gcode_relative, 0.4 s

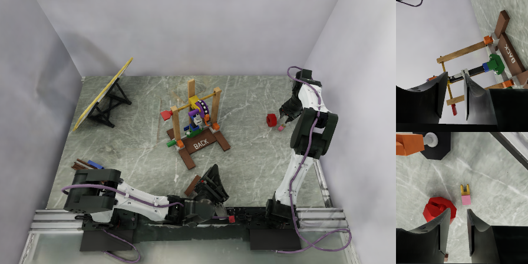R 428 -426 70, 20 -19 -96, -80 -59 -5, 26. L 133 -81 175, 78 -58 -21, 2 37 -93, 27. Camera -180 -11 963, 51 -2 -86, -1 -100 1

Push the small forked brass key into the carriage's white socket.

T1 G91 G1 X0.0 Y0.0 Z0.0 A0.0 B-0.2 C-0.2 S27.0
T2 G91 G1 X-0.3 Y-0.5 Z0.3 A-0.1 B0.1 C0.3 S27.4
